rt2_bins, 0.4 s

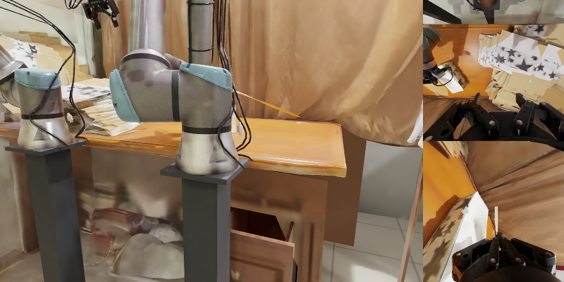R 514 -86 188, 88 -38 -29, 15 -34 93, 3. L 371 338 420, 45 -1 -89, 0 100 -1, 88. Camera -584 -548 211, 89 39 -21, 40 -92 0

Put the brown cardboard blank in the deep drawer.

0 125 124 130 125 133 127 255 128 128 128 128 128 128 0
